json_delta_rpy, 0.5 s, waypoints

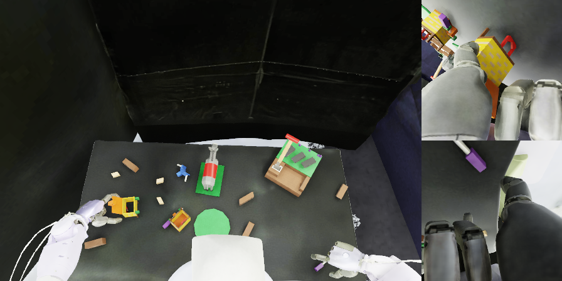R 182 -407 88, -3 16 -99, -74 -67 -8, 66, tips -50 -65 199, -47 -141 197, -18 -81 94, 4 -77 91, 19 -89 78. L 412 415 55, 6 -61 -79, 97 23 -10, 84, tips -57 56 197, -56 154 196, -19 77 97, 5 76 97, 19 85 80. Camera 75 38 1285, 47 -2 -88, -2 -100 1

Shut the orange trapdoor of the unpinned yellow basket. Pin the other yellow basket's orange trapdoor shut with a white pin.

{"right": {"position": {"x": -0.2, "y": 0.2, "z": -40.0}, "grip": 0.72, "thumb": {"thumb_x": 0.3, "thumb_y": -0.9, "thumb_z": 0.0}, "index": {"index_x": 0.5, "index_y": 1.1, "index_z": 0.0}}, "left": {"position": {"x": -0.4, "y": -0.3, "z": 0.9}, "rotation": {"roll": -0.6, "pitch": 0.5, "yaw": 0.6}, "grip": 0.90, "thumb": {"thumb_x": 0.5, "thumb_y": 1.1, "thumb_z": 0.2}, "index": {"index_x": 0.7, "index_y": -1.4, "index_z": 0.3}}}
